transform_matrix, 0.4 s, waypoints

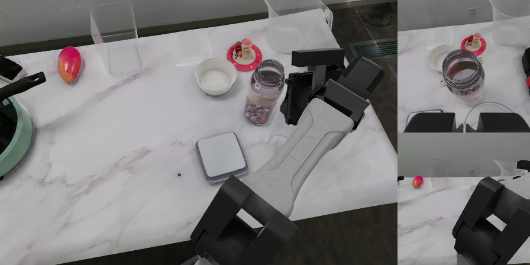R 223 -347 179, 74 -13 -66, -29 -95 -14, 3. Camera -7 -1 804, 39 -22 -89, -49 -87 0
matrix: 0.604 -0.293 0.741 0.223 -0.298 -0.946 -0.130 -0.347 0.739 -0.143 -0.659 0.179; gripper: 0.003

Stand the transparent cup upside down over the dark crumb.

matrix: 0.603 -0.546 0.582 0.240 -0.631 -0.773 -0.070 -0.276 0.488 -0.325 -0.810 0.239; gripper: 0.000
